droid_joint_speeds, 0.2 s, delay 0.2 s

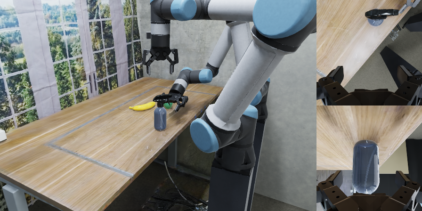R joints -186 -74 141 -145 -29 78, 381 62 86, 0 88 -47, -100 0 1, 85. L joints -206 -117 116 -91 -91 25, 336 234 314, 2 -3 -100, -78 -63 0, 85. Camera -115 1097 541, 44 -82 -36, -88 -47 0

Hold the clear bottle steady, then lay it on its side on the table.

[0.12, 0.18, -0.03, -0.37, 0.01, 0.25, 0.00, -0.07, 0.08, 0.02, -0.06, -0.01, 0.50, 0.00]
